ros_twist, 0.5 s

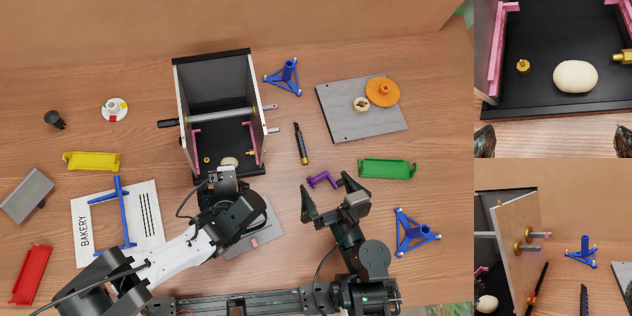R 240 -211 215, 97 24 0, 24 -97 -8, 92. L 293 14 83, 77 2 -64, 0 -100 -2, 79. Camera 54 -9 947, 34 -2 -94, -9 -100 -1

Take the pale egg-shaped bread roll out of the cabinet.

right_twist: {linear: {x: 0.000, y: 0.000, z: 0.000}, angular: {x: 0.00, y: 0.00, z: 0.00}}
right_gripper: {position: 0.092}
left_twist: {linear: {x: 0.014, y: -0.013, z: -0.017}, angular: {x: 0.01, y: 0.03, z: -0.01}}
left_gripper: {position: 0.079}
